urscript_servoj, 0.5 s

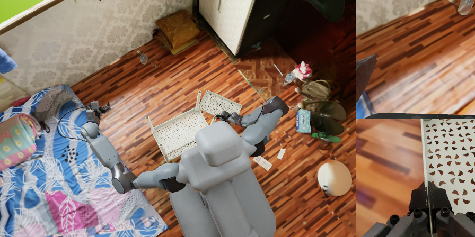R joints -23 38 -92 70 67 37 4, 356 -263 36, 59 51 -63, 65 -76 0, 3. L joints 39 -45 -31 -70 -15 35 46, 661 456 378, 75 -30 -59, -37 -93 -1, 101. Camera -99 204 2017, 27 -10 -96, -39 -92 -2
servoj([-0.4028, 0.6565, -1.6044, 1.2153, 1.1636, 0.6540, 0.0679]) # right
rq_move(247) # right
servoj([0.6884, -0.7828, -0.5342, -1.2189, -0.2591, 0.6113, 0.8116]) # left
rq_move(0) # left

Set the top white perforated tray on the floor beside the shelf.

servoj([-0.4917, 0.6733, -1.4877, 1.1526, 1.1322, 0.6358, 0.0316]) # right
rq_move(255) # right
